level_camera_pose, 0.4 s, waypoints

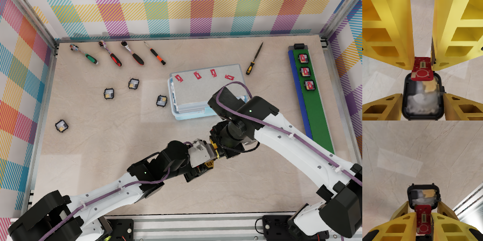R 95 757 197, -27 95 -12, 40 -1 -92, 13. L 66 791 184, 77 54 34, 41 -1 -91, 37. Camera 902, -2 93 36, 100 2 0
R524689299473595488540499408013 L516698296577554534541499409037

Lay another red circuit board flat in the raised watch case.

R524690299473595488540499408000 L517697296578552534541499409000
